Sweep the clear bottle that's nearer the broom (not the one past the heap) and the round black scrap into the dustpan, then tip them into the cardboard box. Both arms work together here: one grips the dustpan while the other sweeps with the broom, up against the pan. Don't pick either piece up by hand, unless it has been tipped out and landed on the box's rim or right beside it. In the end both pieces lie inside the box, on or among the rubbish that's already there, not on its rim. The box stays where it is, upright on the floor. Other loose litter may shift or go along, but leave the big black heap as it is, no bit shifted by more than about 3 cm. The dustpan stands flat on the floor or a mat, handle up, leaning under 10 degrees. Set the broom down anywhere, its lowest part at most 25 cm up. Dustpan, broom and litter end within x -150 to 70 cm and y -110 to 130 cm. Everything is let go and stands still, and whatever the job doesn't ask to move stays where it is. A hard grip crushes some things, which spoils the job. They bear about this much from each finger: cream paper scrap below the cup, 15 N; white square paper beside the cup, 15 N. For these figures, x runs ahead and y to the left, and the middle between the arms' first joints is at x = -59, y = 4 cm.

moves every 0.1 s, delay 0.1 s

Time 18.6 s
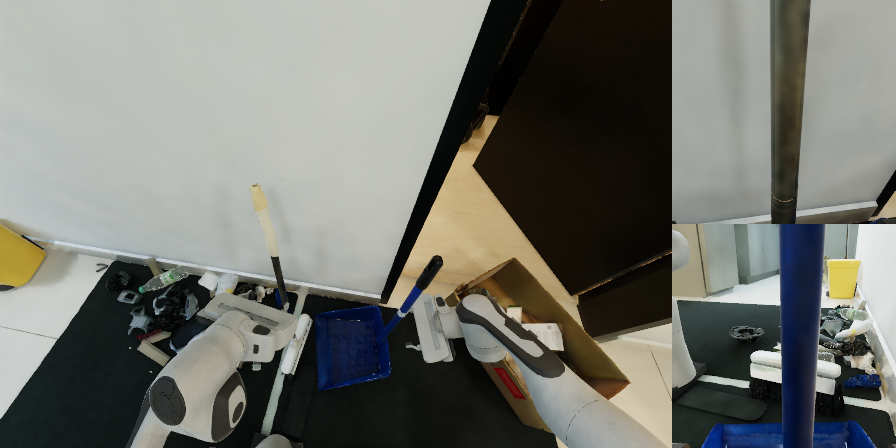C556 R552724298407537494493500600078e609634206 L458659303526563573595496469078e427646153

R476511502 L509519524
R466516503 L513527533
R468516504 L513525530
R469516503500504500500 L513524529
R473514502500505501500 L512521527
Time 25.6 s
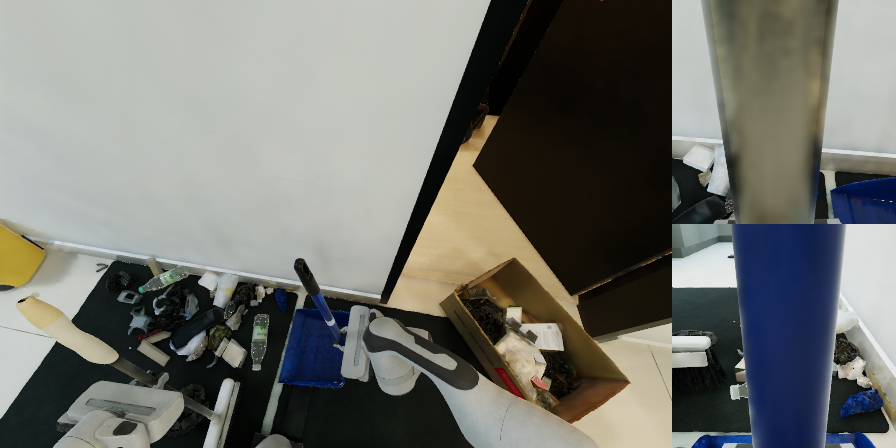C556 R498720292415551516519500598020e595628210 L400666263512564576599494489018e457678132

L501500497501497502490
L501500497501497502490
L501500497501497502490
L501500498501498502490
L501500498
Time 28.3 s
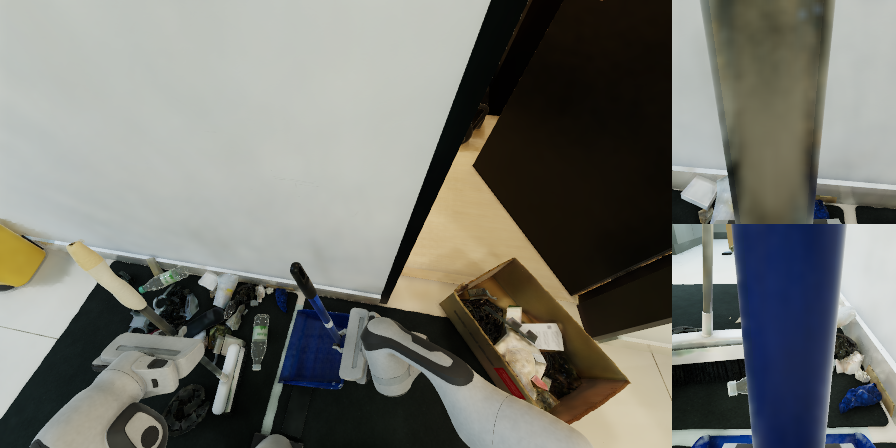C556 R497722291416552518521500598020e594628211 L401668290509562578600498491018e444654143

L512495542498511499490
L510495536498510499490
R502501500 L513495539499512499490
R502501500 L515496541499514499490
R502501500 L512496536499512500490
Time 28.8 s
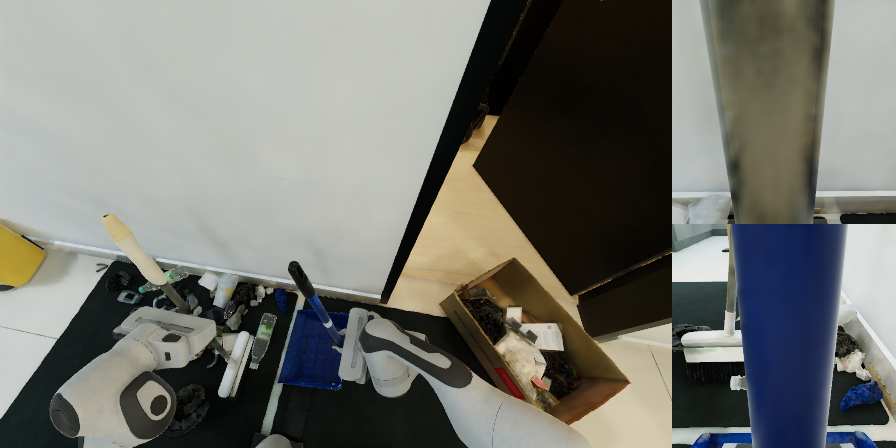C556 R497722291417553518521500598020e593628211 L408668302518562576598497479018e432646151

R502501500 L517496537499512500490
R502501500 L522496537499511500490
R502501500 L517496530499509500490
L523496525499505500490
L529496520
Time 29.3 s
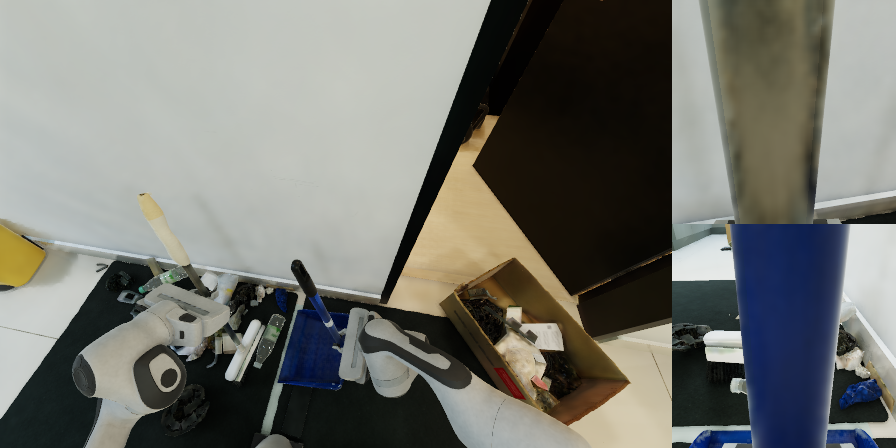C556 R497722291417553518521500598020e593628211 L417668313529562573594496466018e423641160

L524496515
L531496511499497500490
L537498508499494499490
L533499506499494499490
L536502504498493499490
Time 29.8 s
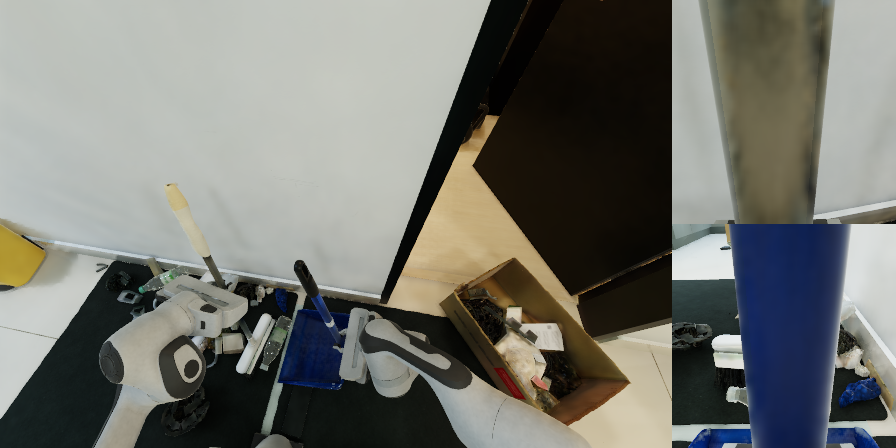C556 R498723291417554518521500598020e593628210 L428667317529562573594497465018e424638164

R499500500500500499490 L537503503498492499490
L528503502498493500490
L529505502499493500490
L530505503499492500490
L529504503499493499490
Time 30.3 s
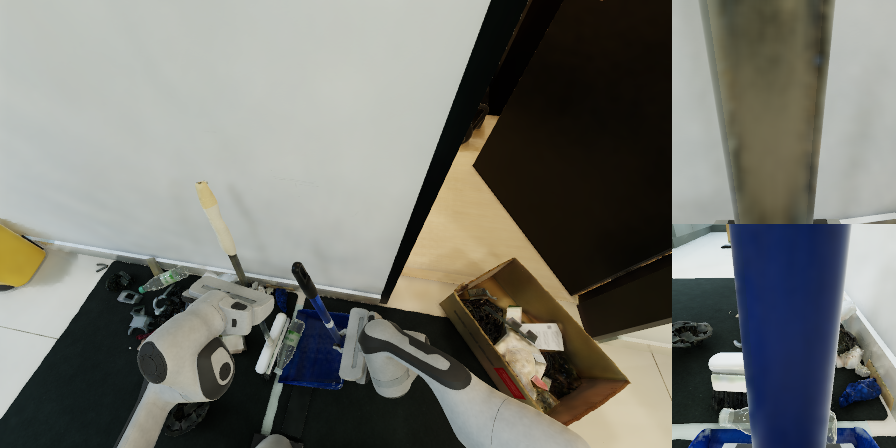C556 R498723291418554518521500598020e593628210 L443667317524562574596497471018e429636164

L526503503499493499490
L513491504499494499490
L502480505499495499490
L486469505499496499490
L476461506498497499490
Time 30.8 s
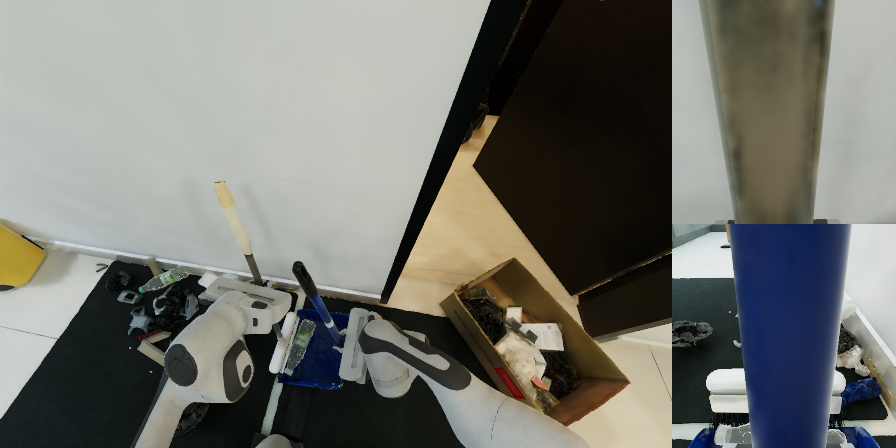C556 R498723291418554518521500598020e593628210 L451665318521562576597497476018e434634165

L473462505497497499490
L466468499497497500490
L460475493497496501490
L457481489497496501490
L454487481498495502490
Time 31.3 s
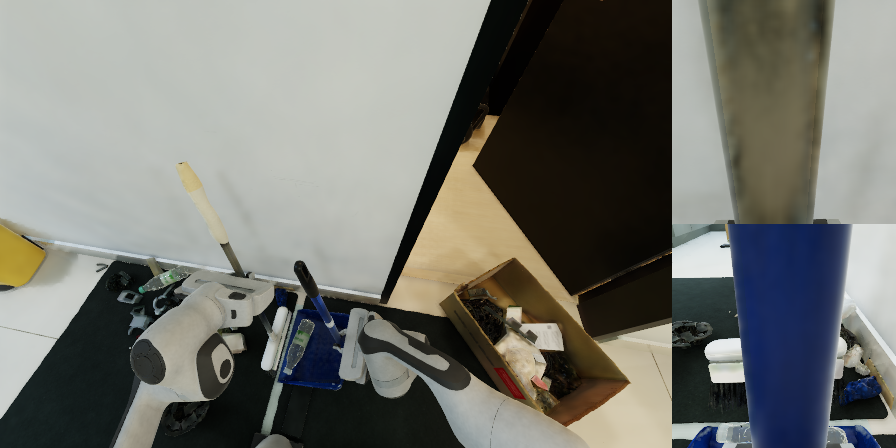C556 R498723291418554518521500598020e592627210 L441654318519561577598495480018e436635163

L454491475498494502490
L455495471498493502490
L465497474497495502490
L466500472497495502490
L465503471497494502490
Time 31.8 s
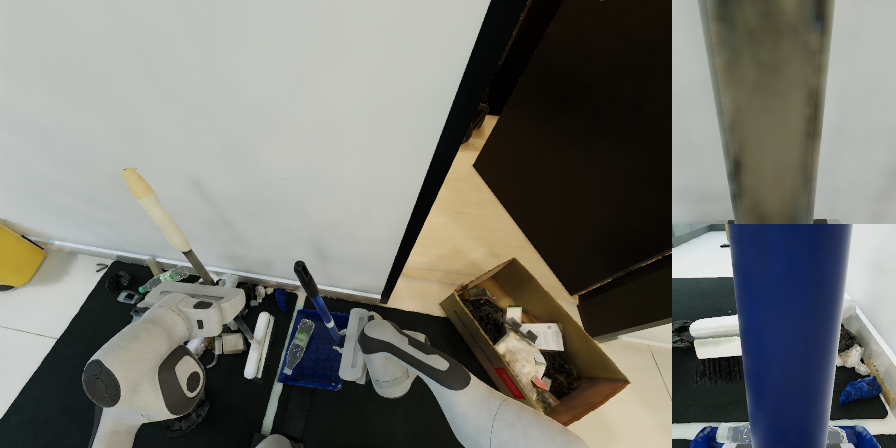C556 R498723290418554518521500598020e592627210 L426650311513561578599495488018e439639158

L460504468498493502490
L466504472498494502490
L466504470498494502490
L465504469497494502490
L461504467497493502490
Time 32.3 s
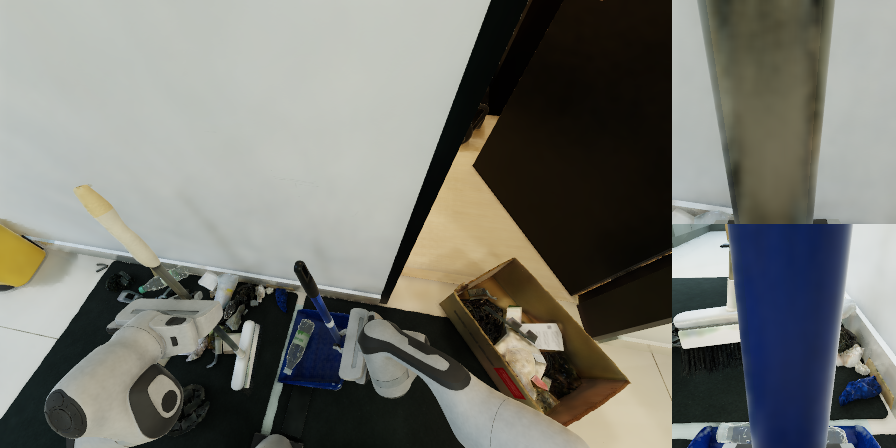C556 R498723290418554518521500598020e592627210 L413650303506561579600495496018e443643152

L467504471497494502490
L467504470497494502490
L466504470497494501490
L461504467497493501490
L467504472497494501490
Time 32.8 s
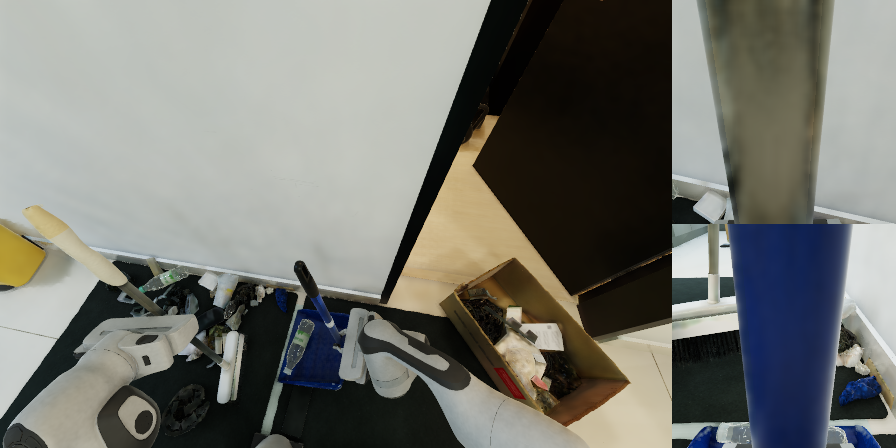C556 R498723291418554518521500598020e592627210 L400651294499561579600495505018e447647149

L466503471497494502490
L465503470497494502490
L461503468497493501490
L467502472497494501490
L469501473497495501490
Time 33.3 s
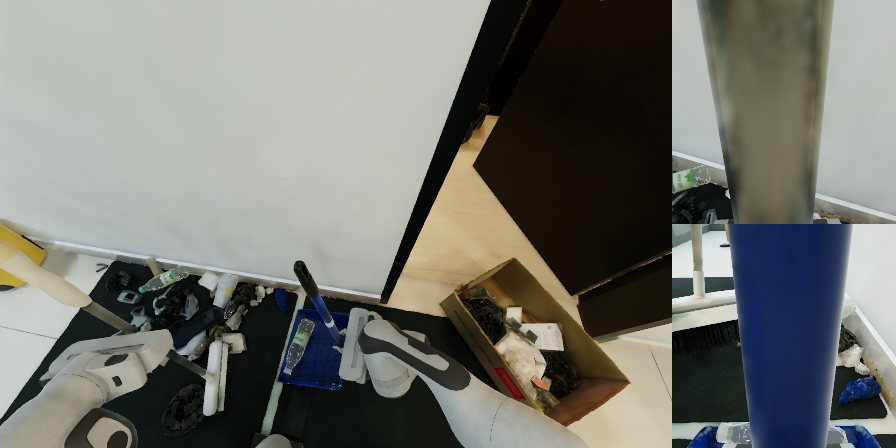C556 R498723291418554518521500598020e592627210 L388652285492561579599495513018e451650147

L472499476497495501490
L473499478496496501490
L476498480496496501490
L479498482496497501490
L482499485496497501490
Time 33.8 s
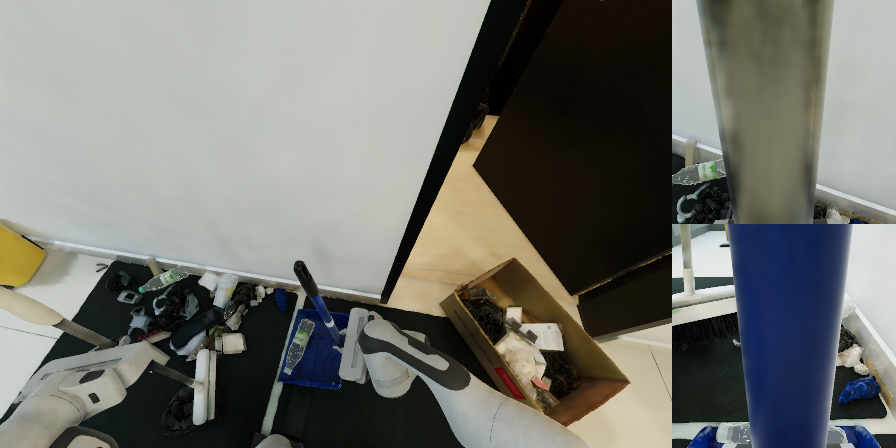C556 R498723291418554518521500598020e592627210 L379652278488561579598495519018e454651146

L484499487496498501490
L485500488496498501490
L486499488496498501490
L485499488496498501490
L485499488496498501490
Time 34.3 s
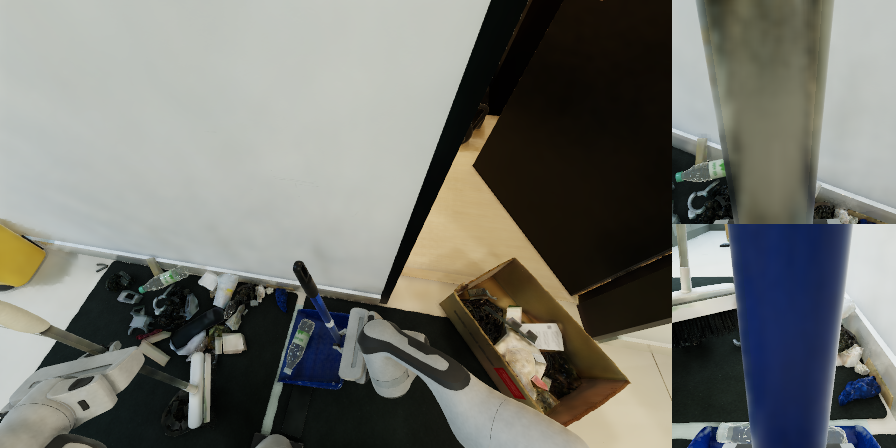C556 R498723291418555518521500598020e592627210 L376652275486560579598495521018e455651146

L487500490496499500490
L490500491495499500490
L492500493495499500490
L493499494495499501490
L493499494496499501490
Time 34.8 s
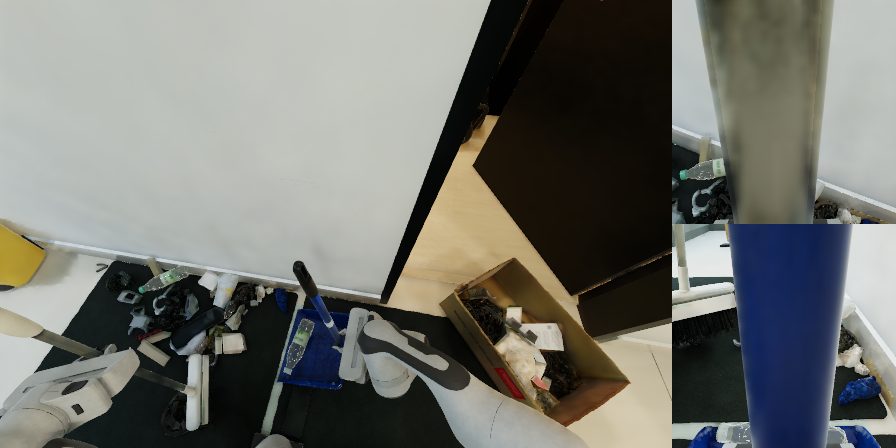C556 R498723291418555518521500598020e592627210 L374652274485560578597495522018e455651146

L493499494496499501490
L493499495496499500490
L494500497
L496500500
L498501501
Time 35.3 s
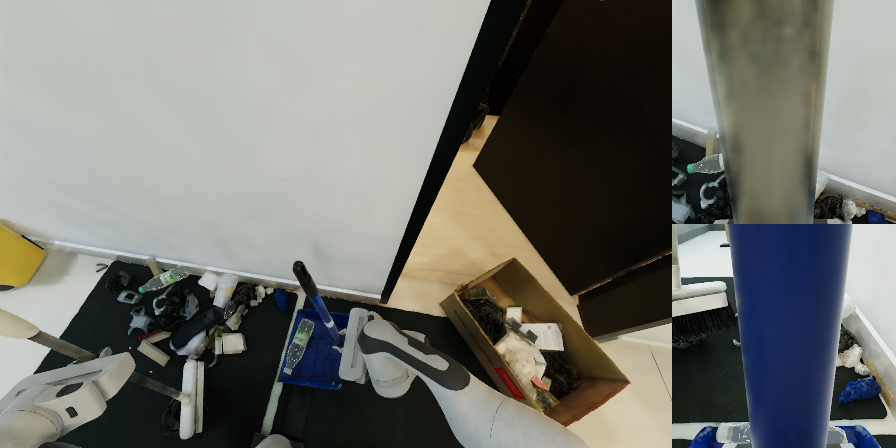C556 R498723291418555518521500598020e592627210 L372652272484563576597497523018e455651146

L500501502
hold
hold
L502499500
L502499500
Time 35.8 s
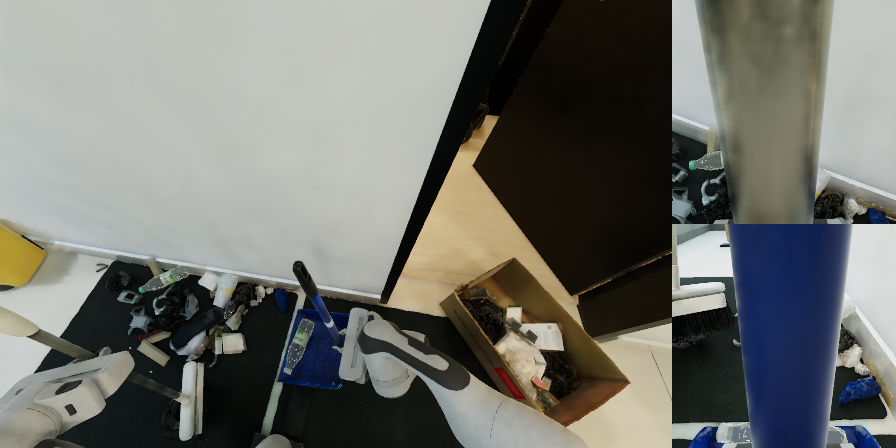C556 R498723291418555518521500598020e592627210 L372652272484564575597496523018e455650147

L502499500
L502499500
L502499500
L502499500
L502499500
L502499500
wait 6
L493501494500498500490
R500499500 L485501488500496500490
L474502478500492500490
L464501469501489500490
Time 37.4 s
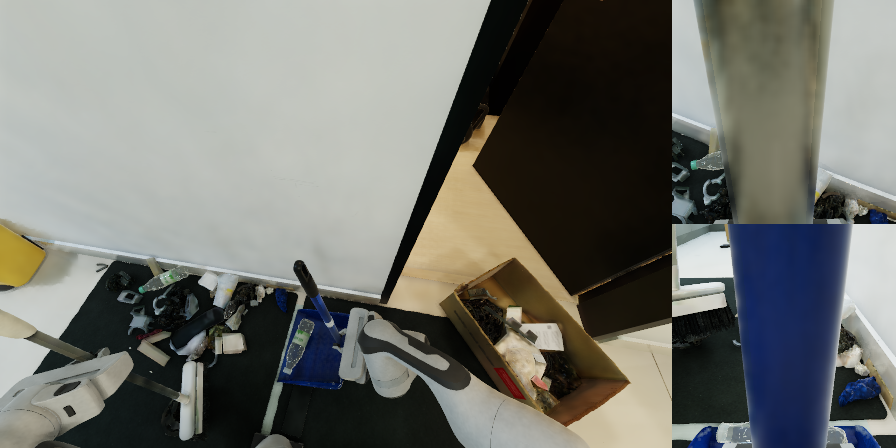C556 R498722291418554518521500598020e592628210 L371652271483564575597496525018e455650147

R500499500500500499490 L459500465501487501490
L457500464500487501490
L456499465500486501490
L455500467500486501490
L462500475499488501490
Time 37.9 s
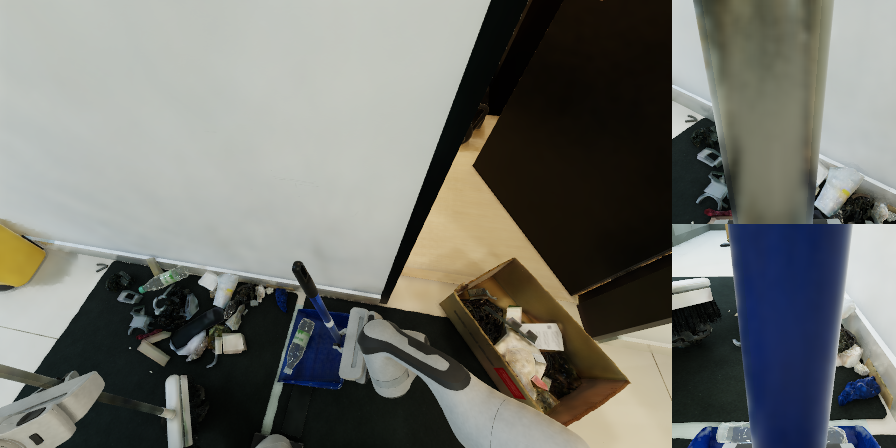C556 R498722291418555518521500598020e592628210 L359652259473563573592495538018e459650147

L461501475499488501490
R500500500499500499490 L458501474499488501490
L454501470499486501490
R502501501 L460501474498488501490
R502501501500501498490 L459501472498488501490
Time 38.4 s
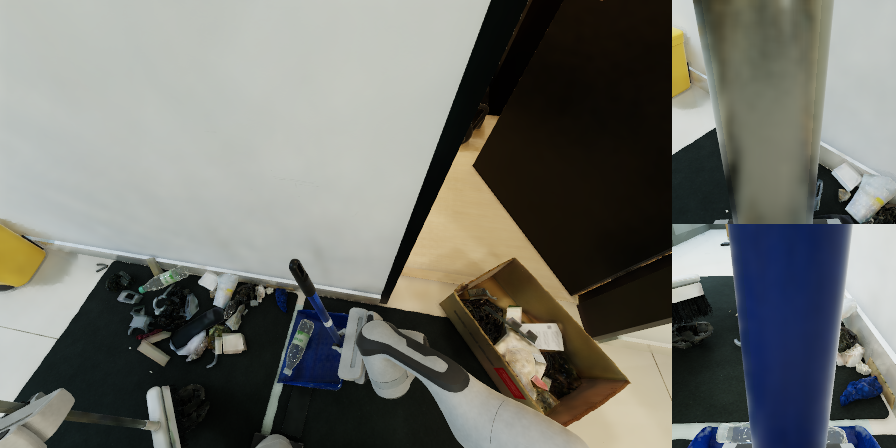C556 R497722291418555517521501598020e592627210 L347652249464562569587495549018e461648150

R502501501 L458501471498487501490
R501502500 L457501471499487501490
R501503500 L461507473498488501490
R501503499 L465513476498489501490
R501503500 L474524484498492501490
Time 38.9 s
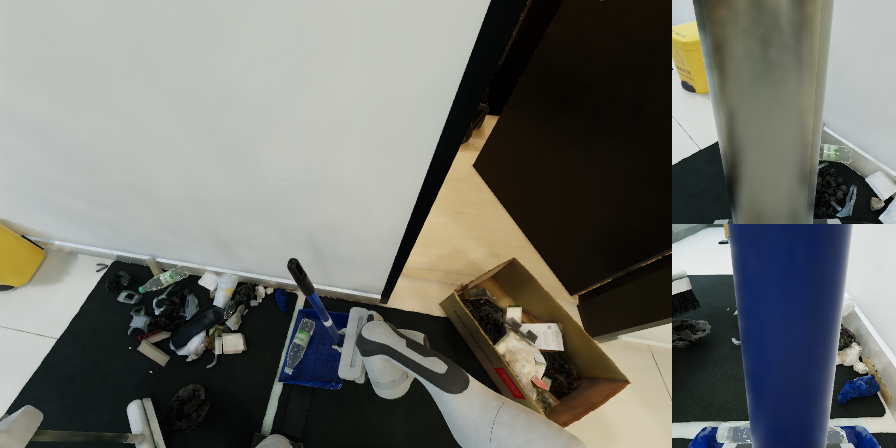C556 R497722291419556518522500598020e592627210 L336653240456562564580495560018e461645153

R501503500 L482533490498494501490
R501503500 L490536495499496501490
R501502500 L496537498
R501502500 L504528501
L510520503
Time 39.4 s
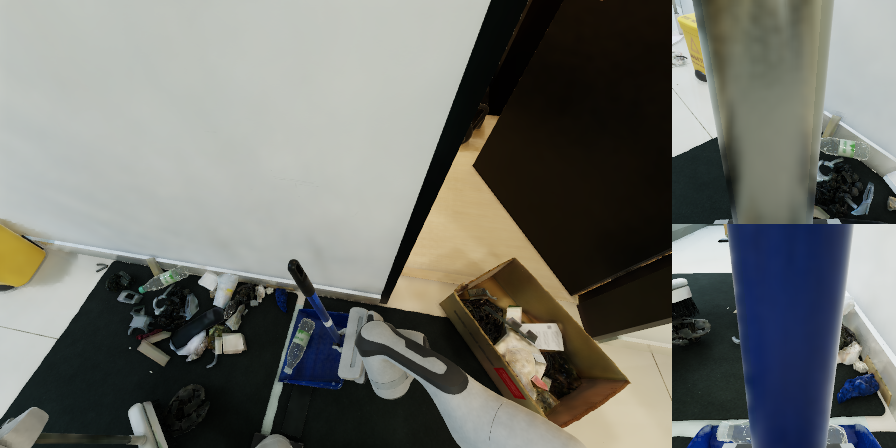C556 R497722291419556518522500598020e591627209 L332663239454563562577494564018e460643155

L520512509499499503490
L530507515499499503490
L537504519500498502490
L541503520500498502490
L539504517500497502490
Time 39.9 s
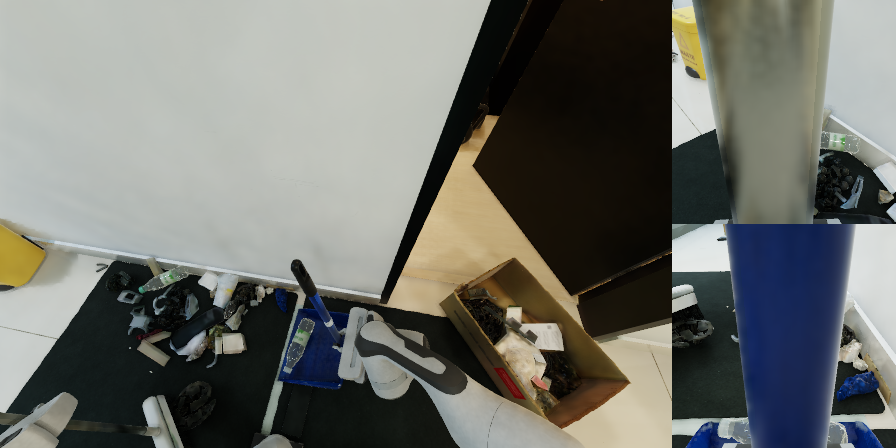C556 R498722291420557518522500598020e591627209 L340666246454564561578495563018e464643155

L539504516501497502490
L539505516501497502490
L539505517501498502490
L540505519
L540504520502500502490
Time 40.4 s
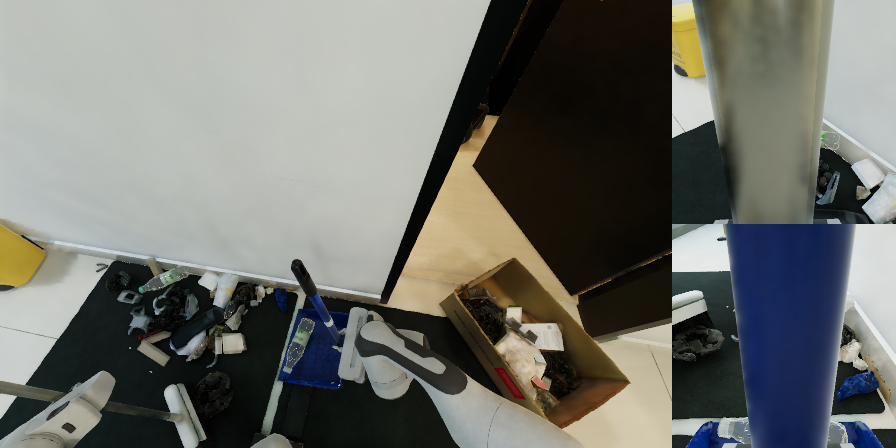C556 R498722291420557518522500598020e591627209 L356666255454565561578496563018e472646155

L538504521
L537504522502503501490
R500500499500499499490 L536504525502505500490
L535504528502507500490
L535503532503510499490
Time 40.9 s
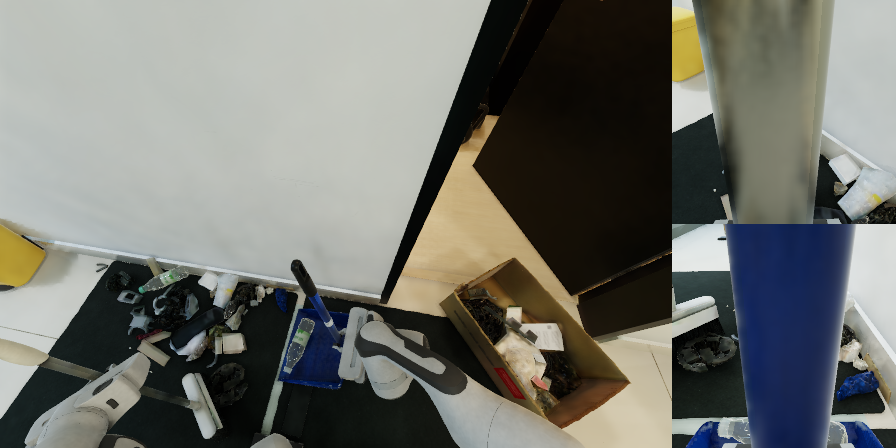C556 R498722291420557518522500598020e591627209 L370666265455564562580499560018e476650154

L536503534503511498490
L535503534503512498490
L535503535503512498490
L534503535503512498490
L533502535503512498490
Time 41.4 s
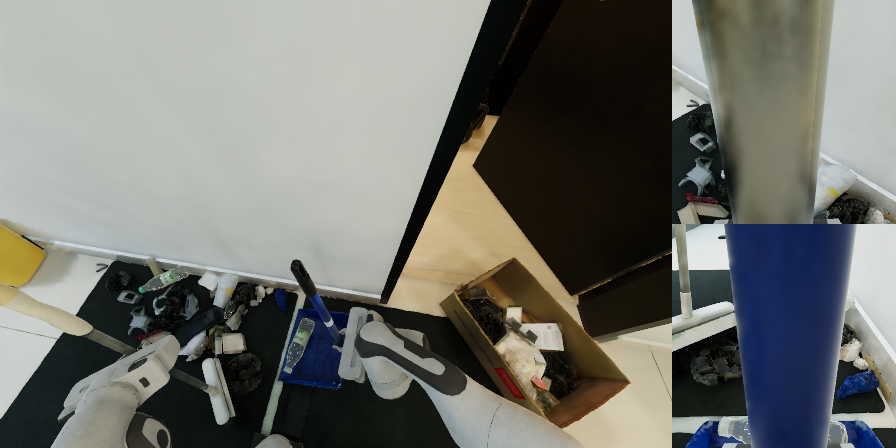C556 R498722291420557518522500598020e591627209 L384666277464564568588499548018e471651150

L533503536502512498490
L532503537502512498490
L531503538502511498490
L532503537502511498490
L533503536501512498490e469482509
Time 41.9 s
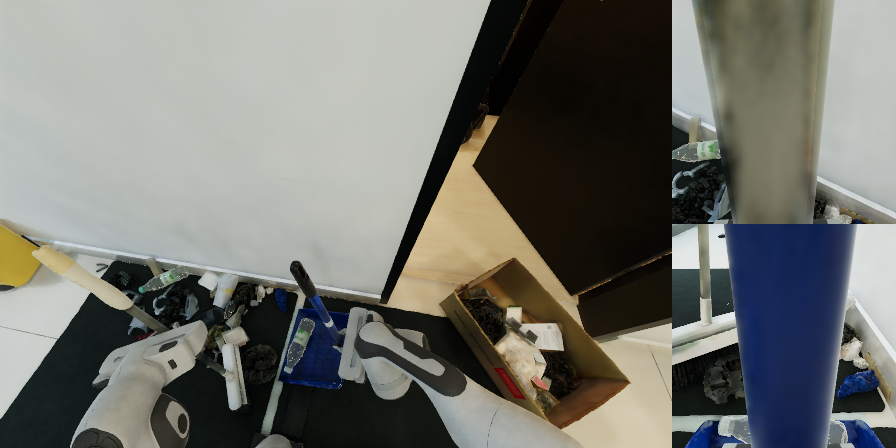C556 R498722291420558518521500598020e591627209 L398666289476563573595498532018e461649148

L532502534501511498490e469483511
L534500531501512498490
L536499530501512498490
L536498528501512499490
L538498527501512499490
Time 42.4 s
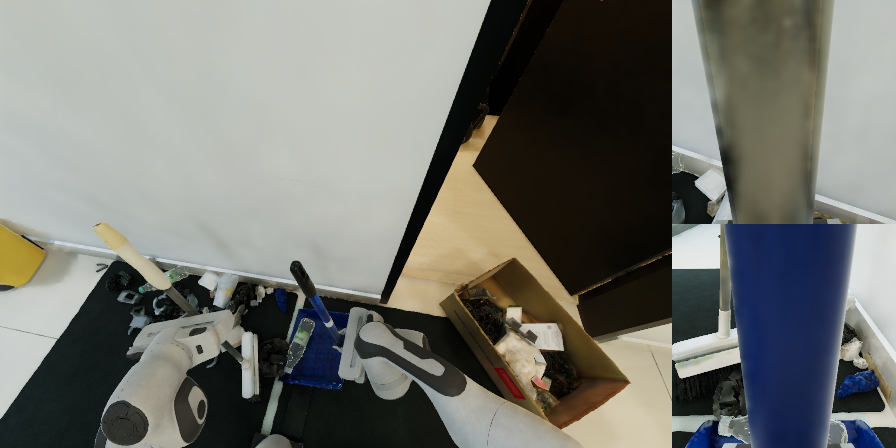C556 R498722291420558518521500598020e591627209 L413668299489564576599498516018e450646149

L539498527501512498490
L539498527501512498490
L539499528501513498490
L539499528500513498490
L537499528500512498490
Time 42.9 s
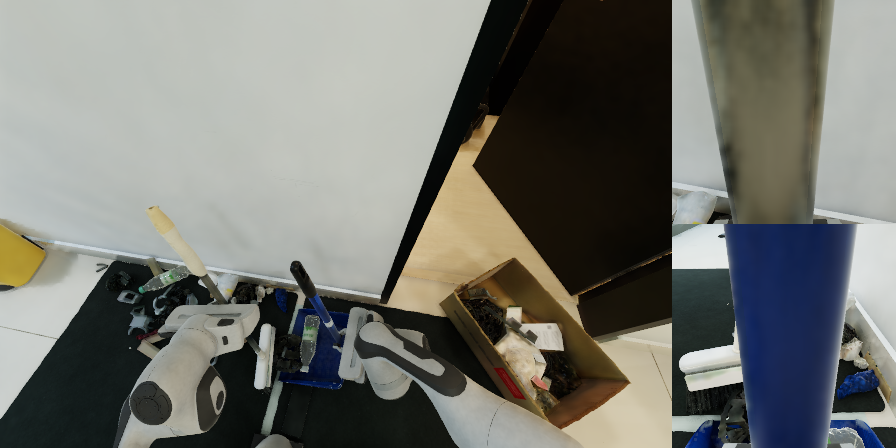C556 R498722291420558518521500598020e591627209 L430667306502563577600498499018e441643152

L534500527500512499490
L530500525501511499490
L525501523501509499490
L516500519500507499490
L512501517500505499490
